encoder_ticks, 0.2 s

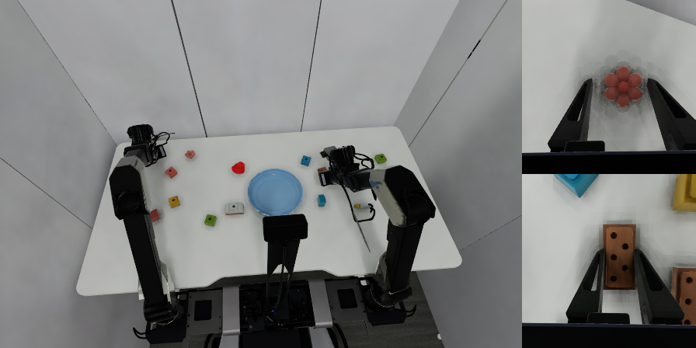R joints 14 112 -55 -6 1 -1, 416 -226 15, 62 16 -77, 26 -97 1, 31. L joints 8 135 -104 19 7 -9, 548 433 25, 60 22 -77, 35 -94 0, 59. Camera -151 44 878, 56 -3 -83, -7 -100 -1
2204,3318,1420,1975,2058,2036,31,2138,3579,863,2267,2128,1940,59

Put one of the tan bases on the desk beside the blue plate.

2204,3318,1420,1975,2058,2036,46,2138,3580,868,2255,2126,1939,23
